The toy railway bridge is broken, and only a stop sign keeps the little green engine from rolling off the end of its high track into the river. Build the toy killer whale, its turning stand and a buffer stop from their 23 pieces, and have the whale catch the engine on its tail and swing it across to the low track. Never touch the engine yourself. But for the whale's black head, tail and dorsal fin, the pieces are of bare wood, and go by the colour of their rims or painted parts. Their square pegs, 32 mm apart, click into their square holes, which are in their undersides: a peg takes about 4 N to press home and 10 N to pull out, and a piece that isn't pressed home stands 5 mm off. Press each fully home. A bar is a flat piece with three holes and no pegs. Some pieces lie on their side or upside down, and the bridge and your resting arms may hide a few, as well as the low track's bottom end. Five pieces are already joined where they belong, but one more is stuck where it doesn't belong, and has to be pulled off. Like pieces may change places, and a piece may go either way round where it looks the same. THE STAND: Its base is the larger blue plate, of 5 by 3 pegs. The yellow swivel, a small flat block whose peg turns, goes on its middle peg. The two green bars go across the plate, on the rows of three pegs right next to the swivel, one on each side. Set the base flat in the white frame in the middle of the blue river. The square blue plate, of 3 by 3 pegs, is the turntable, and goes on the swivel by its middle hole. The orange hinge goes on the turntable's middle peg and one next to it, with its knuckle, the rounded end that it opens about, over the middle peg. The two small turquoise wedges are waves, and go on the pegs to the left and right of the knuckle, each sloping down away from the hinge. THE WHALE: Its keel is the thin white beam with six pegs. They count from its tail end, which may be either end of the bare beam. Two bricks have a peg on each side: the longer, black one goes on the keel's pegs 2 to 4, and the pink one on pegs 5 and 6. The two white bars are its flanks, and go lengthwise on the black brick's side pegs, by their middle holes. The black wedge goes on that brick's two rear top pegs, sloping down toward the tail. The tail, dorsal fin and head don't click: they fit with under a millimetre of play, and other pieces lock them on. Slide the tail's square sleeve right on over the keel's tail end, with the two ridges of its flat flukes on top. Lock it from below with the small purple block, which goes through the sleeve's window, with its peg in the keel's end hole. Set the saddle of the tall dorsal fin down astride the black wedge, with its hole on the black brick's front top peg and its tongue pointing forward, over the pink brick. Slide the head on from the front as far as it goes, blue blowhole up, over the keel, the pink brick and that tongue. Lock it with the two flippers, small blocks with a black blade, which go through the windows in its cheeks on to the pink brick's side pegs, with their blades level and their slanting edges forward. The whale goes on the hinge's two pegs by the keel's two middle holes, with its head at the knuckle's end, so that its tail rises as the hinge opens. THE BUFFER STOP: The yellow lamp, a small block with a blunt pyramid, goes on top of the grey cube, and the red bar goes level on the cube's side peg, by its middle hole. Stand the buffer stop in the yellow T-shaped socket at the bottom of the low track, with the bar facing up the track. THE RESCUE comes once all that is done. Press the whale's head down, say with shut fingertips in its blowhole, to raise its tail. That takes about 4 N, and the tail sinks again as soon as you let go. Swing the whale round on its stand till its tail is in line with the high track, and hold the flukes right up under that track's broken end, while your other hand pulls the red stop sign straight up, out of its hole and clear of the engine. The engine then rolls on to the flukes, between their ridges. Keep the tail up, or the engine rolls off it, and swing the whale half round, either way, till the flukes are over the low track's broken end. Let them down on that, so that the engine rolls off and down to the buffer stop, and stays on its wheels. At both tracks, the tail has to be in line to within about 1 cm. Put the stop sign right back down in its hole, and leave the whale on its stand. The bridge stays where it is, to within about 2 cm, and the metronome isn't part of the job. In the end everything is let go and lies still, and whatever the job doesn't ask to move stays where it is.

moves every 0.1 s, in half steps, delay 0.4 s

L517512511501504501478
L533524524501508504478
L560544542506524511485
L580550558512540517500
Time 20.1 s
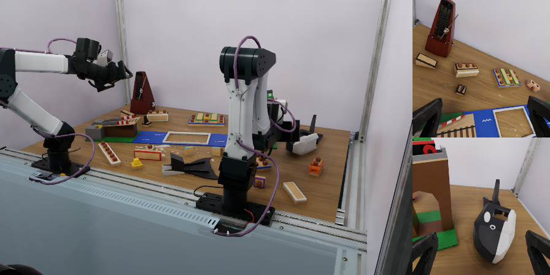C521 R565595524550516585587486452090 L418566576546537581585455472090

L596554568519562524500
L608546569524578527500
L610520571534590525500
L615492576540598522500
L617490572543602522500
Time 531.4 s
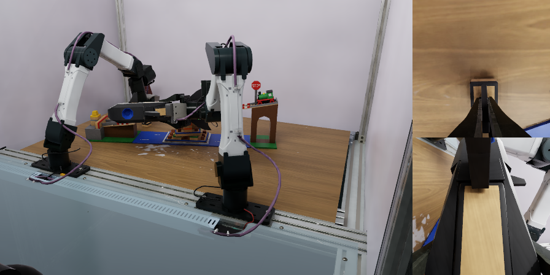C521 R458582530404509527498403525063 L432616602512597523589500455005

R511494506430538532490
R513492507433538535490
R514490508435538538490
R516490510437538539490
R516488510438538543490
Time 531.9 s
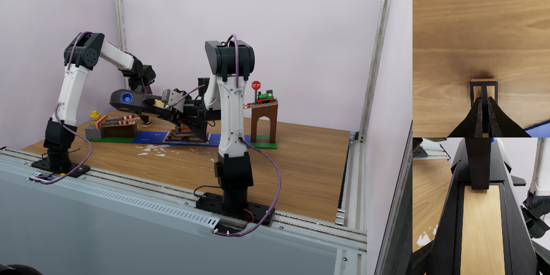C521 R458580532409510539515419556063 L432616602512597523589500455005

R516486510441540546490
R516484510445540547490
R517480511448540550490
R519476513454540553490
R521472512457540556490
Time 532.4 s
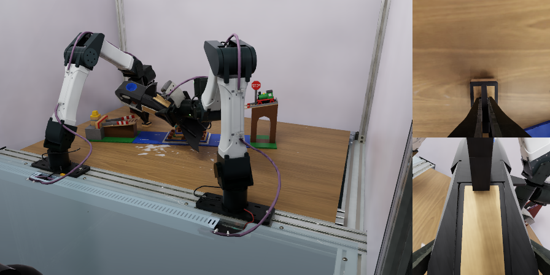C521 R458580534416513553542454578063 L432616602512597523589500455005

R521468512460540558490
R521462512463540561490
R520454514468540564490
R521450512473540565490
R523448514475540568490
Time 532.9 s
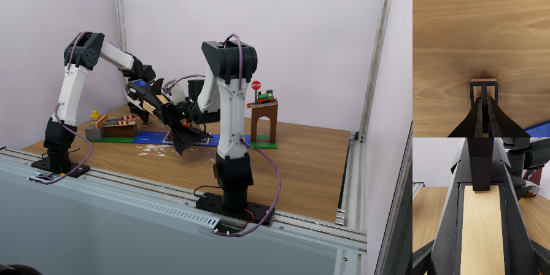C521 R458583535426516565565495576063 L432616602512597523589500455005

R524448515478540571490
R526446517481540574490 L499482499
R526448517484540574490 L499464499
R526456517484540574490 L500436497
R526464517483538575490 L501408493
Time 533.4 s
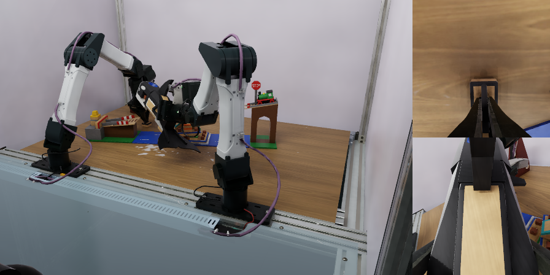C521 R458584537435517574575535557063 L432616602512597523589500455005

R526472517484538577490 L513374484503496494496
R527478518484538577490 L518352476506494491496
R527478518487538579490 L526330456504488487496
R528474517488538581490 L536316443504484484496
R530472521494536575490 L539310432504478482496
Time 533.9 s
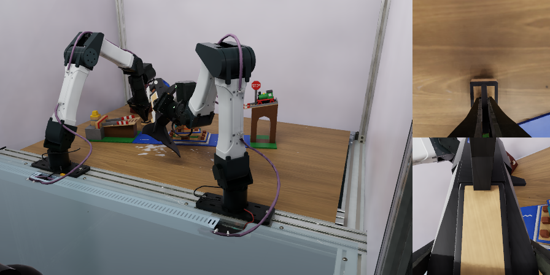C521 R459581539446512584565569532063 L432613602511597521590500455005

R530470524499532569490 L537314422501476479496
R530476532508526552490 L536322409498472479496
R529480539513520538490 L537330402495470479496
R523468534519514527490 L545354388495470479496
R519450527523512522490 L551378376496472482496
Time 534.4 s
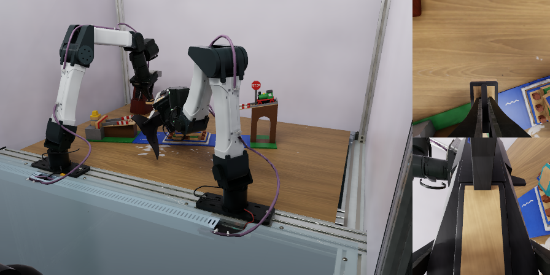C521 R460586541459512590541591507063 L440586597517595526592494462005

R521440518523512520490 L549432375493474487496
R520442514523510517490 L548462382496474490496
R520444514521510515490 L536496415498476493496
R519444513521510515490 L525518443501480493496
R519448513520510514490 L515526481504484493496
